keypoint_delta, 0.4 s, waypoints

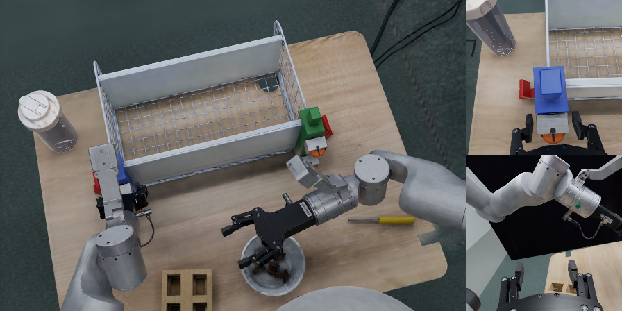R 10 968 161, -90 -1 -44, -42 32 85, 60. L -212 1072 277, -18 78 60, 96 1 28, 54. Camera 1217, 0 95 31, 100 0 0

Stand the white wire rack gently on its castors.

R500500500498501504502498497 L508474473487501495513501503
